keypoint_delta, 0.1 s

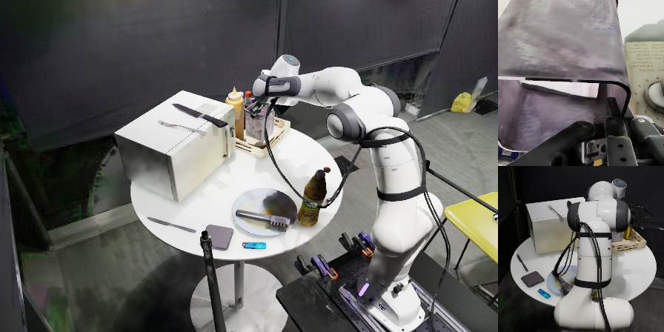R 25 820 1373, -38 87 31, -56 5 -82, 4. Camera 1031, 0 63 78, 100 0 0

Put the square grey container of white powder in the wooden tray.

R495503523488499488495498494
